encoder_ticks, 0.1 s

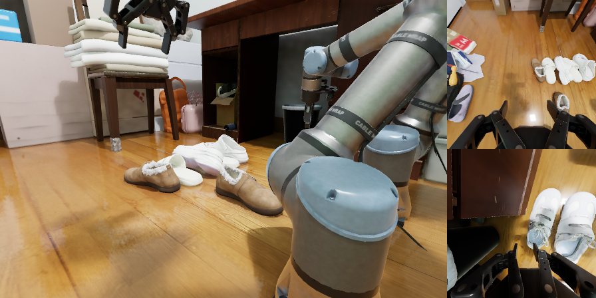R joints -98 -72 -131 -56 72 153, 337 -488 190, 13 -33 -93, -26 90 -35, 40. L joints -44 -53 -111 -85 71 42, 371 280 414, 47 0 -88, 0 -100 -1, 88. Camera -64 522 339, 66 -71 -26, -73 -68 0
929,1233,555,1407,2866,3791,40,1545,1447,779,1079,2853,2524,88

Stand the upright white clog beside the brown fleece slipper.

924,1241,557,1408,2873,3755,40,1545,1447,779,1079,2853,2524,88
